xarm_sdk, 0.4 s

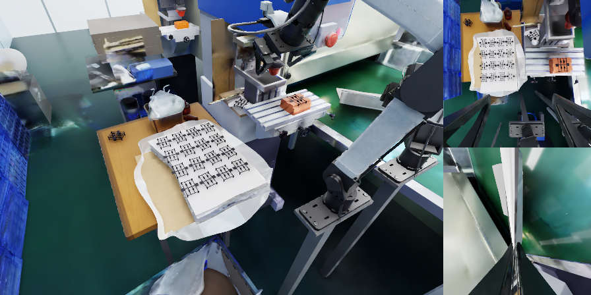R 298 -469 164, 64 -48 -60, -36 50 -79, 7. L 274 204 454, 45 -1 -89, 0 -100 1, 98. Camera -176 594 690, 66 -34 -67, -46 -89 0
right.set_servo_cartesian([297.8, -469.1, 164.3, -127.4, 8.4, -133.7])
right.set_gripper_position(59)
left.set_servo_cartesian([274.5, 204.2, 453.5, 179.1, -26.7, 0.6])
left.set_gripper_position(849)

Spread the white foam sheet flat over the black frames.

right.set_servo_cartesian([300.2, -474.1, 239.8, -125.2, 10.1, -132.1])
right.set_gripper_position(0)
left.set_servo_cartesian([272.8, 202.9, 454.3, 178.0, -26.7, 2.4])
left.set_gripper_position(850)
